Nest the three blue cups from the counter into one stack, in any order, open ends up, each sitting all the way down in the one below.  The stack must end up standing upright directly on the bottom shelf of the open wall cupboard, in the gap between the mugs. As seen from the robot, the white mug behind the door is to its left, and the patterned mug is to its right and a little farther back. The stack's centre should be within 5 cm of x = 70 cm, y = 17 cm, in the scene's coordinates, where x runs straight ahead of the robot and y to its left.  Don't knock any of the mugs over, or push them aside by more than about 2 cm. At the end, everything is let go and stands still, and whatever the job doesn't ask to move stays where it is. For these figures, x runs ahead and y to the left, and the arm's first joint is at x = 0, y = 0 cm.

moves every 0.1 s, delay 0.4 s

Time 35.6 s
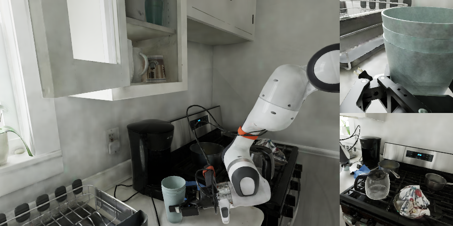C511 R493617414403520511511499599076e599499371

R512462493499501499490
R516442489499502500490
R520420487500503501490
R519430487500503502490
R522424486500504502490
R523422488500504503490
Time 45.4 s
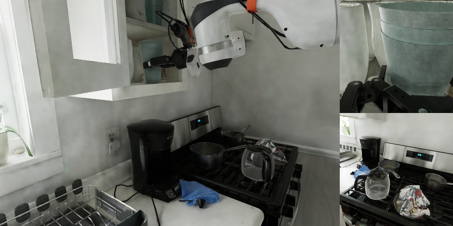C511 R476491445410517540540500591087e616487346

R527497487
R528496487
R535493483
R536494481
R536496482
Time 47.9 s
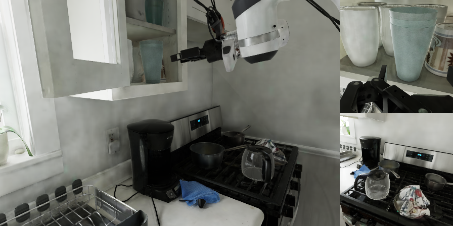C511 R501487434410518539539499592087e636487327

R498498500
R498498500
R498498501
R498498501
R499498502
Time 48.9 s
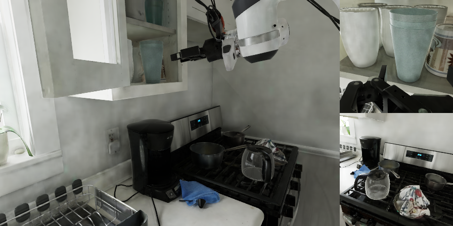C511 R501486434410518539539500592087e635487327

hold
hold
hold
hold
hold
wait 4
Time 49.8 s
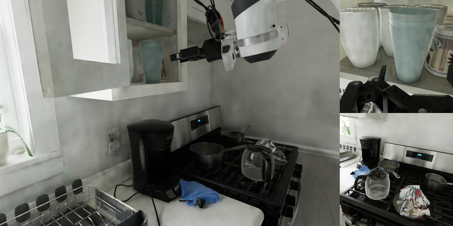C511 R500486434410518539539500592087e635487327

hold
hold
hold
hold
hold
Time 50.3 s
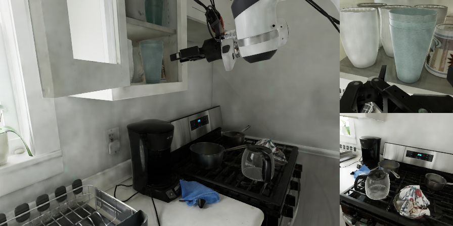C511 R500486434410518539539500592087e635487327

hold
hold
hold
hold
hold
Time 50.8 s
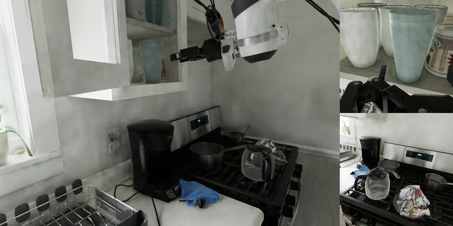C511 R500486434410518539539500592087e635487327

done
